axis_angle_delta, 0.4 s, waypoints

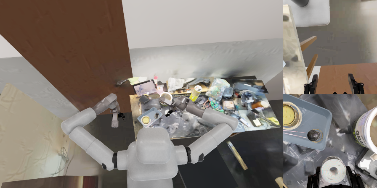R 384 -198 113, 15 19 -97, 78 -63 0, 56. L 359 231 127, -14 1 -99, 3 100 1, 68. Camera -94 43 1344, 49 -1 -87, -7 -100 -2

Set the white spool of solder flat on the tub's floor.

right position: 1.2 6.7 1.9; rotation: -0.07 -0.06 -1.00 3.4; gripper: 4.9
left position: 0.0 0.0 0.0; gripper: 6.8
